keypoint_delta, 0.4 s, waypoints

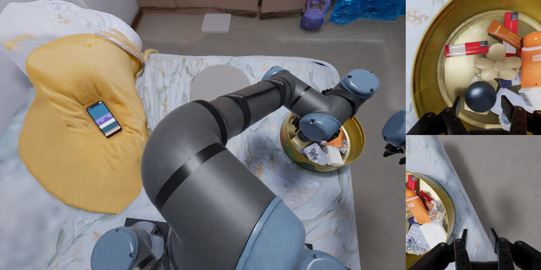R 567 633 199, 2 100 5, 83 1 -56, 43. L 349 707 316, 0 100 3, 83 1 -56, 72. Camera 809, -5 91 42, 100 6 0

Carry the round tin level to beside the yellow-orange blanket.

R478503515498500502505499497 L479426528479500515525501483
